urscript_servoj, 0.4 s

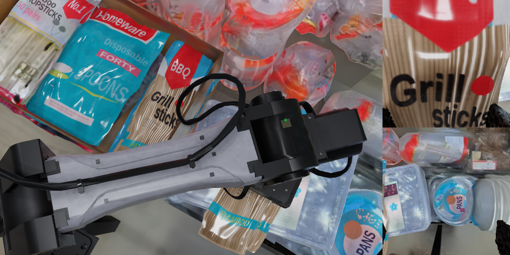R joints -14 77 99 -84 -7 -11, 273 -278 423, 47 0 -88, -3 -100 -2, 94. L joints -47 114 106 -80 5 -48, 256 -63 257, -3 -8 -100, 1 -100 8, 71. Camera 153 -3 899, 19 10 -98, 47 -88 0
servoj([-0.2461, 1.3405, 1.7262, -1.4726, -0.1140, -0.1967]) # right
rq_move(0) # right
servoj([-0.8189, 1.9973, 1.8569, -1.3927, 0.0807, -0.8400]) # left
rq_move(63) # left

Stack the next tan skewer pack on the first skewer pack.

servoj([-0.8332, 2.0779, 1.8552, -1.3068, 0.0497, -0.8777]) # left
rq_move(82) # left
